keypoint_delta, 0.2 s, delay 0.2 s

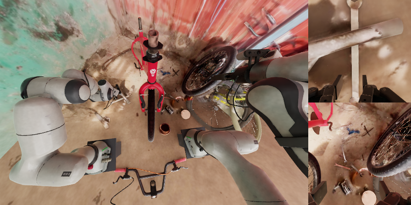R 405 418 297, -8 88 47, 99 2 13, 88. L -398 1005 387, 0 100 0, 46 0 -89, 38. Camera 1106, 6 95 31, 100 -6 0

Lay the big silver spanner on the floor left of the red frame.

L501536507497499504501499496
